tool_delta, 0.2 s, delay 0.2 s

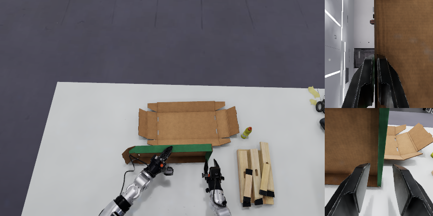R 187 1041 263, -2 29 96, 100 0 2, 29. L 17 982 303, 64 3 77, 1 100 -4, 3. Camera 1137, -2 89 45, 100 2 0

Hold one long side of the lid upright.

R519472479509519461501 L500509499496500498497
